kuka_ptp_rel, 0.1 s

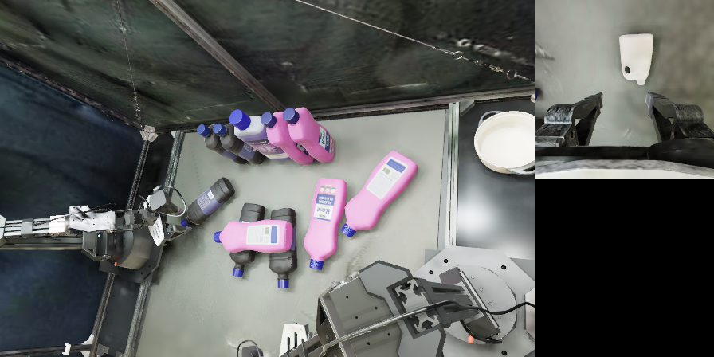R joints 34 6 32 -12 56 35, -150 -190 54, 15 6 -99, -98 -12 -16, 54. L joints 23 -28 72 15 27 -26, 102 298 31, 22 -27 -94, 77 64 0, 54. Camera 0 -500 823, 24 54 -81, 16 -84 -51

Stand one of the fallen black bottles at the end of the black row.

L: PTP_REL {A1 0.15, A2 1.09, A3 0.17, A4 0.65, A5 -1.24, A6 -0.62}
